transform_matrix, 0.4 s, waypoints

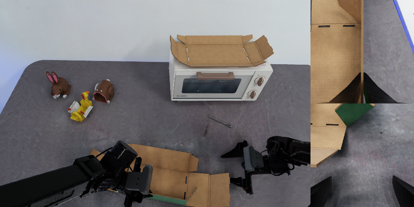R 285 -252 18, 16 80 -57, 98 -18 4, 76. L 189 7 56, -8 -62 -78, -98 19 -5, 2. Camera 3 -5 739, 62 -1 -79, -1 -100 1
right matrix: 0.073 0.984 0.164 0.285 0.571 -0.176 0.801 -0.252 0.817 0.035 -0.575 0.018; gripper: 0.076
left matrix: -0.177 -0.981 -0.078 0.189 -0.763 0.187 -0.619 0.007 0.622 -0.050 -0.782 0.056; gripper: 0.002

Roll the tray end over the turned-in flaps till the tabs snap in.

right matrix: 0.106 0.982 0.156 0.291 0.556 -0.188 0.810 -0.212 0.825 0.001 -0.566 0.018; gripper: 0.077
left matrix: -0.192 -0.980 -0.059 0.194 -0.774 0.188 -0.604 0.006 0.603 -0.070 -0.795 0.054; gripper: 0.000
